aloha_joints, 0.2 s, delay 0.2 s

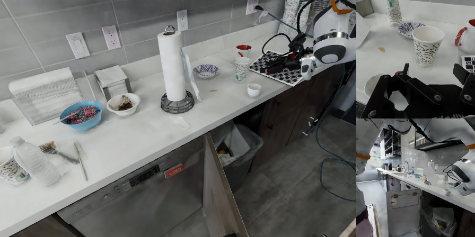R joints -16 28 -16 -110 105 128 48, 695 -253 99, 85 33 -42, 36 -93 0, 88. Camera 157 520 514, 69 -35 -64, -51 -86 -8
[-0.274, 0.487, -0.286, -1.928, 1.832, 2.239, 0.832, 1.00]

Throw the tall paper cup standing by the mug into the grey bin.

[-0.252, 0.665, -0.238, -1.732, 1.901, 2.287, 0.842, 1.00]
